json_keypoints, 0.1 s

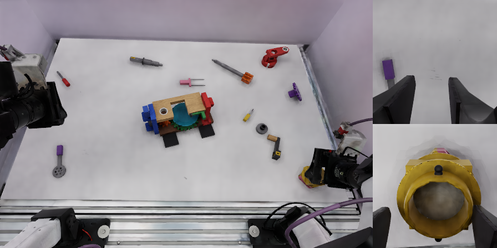R 157 -427 66, 49 -3 -87, -10 -100 -2, 63. L 277 325 216, 70 6 -71, 9 -100 0, 28. Camera -2 3 704, 46 -3 -89, 0 -100 3
{"right": {"points": [97.9, -423.4, 170.1, 161.2, -386.0, 66.6, 153.2, -468.4, 65.1]}, "left": {"points": [193.3, 317.5, 301.3, 279.4, 301.3, 215.9, 275.2, 349.0, 216.0]}}

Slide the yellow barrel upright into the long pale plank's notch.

{"right": {"points": [99.9, -427.1, 170.6, 164.2, -393.1, 66.6, 154.8, -475.3, 66.7]}, "left": {"points": [193.5, 317.5, 301.4, 279.6, 301.3, 216.0, 275.4, 348.9, 216.1]}}
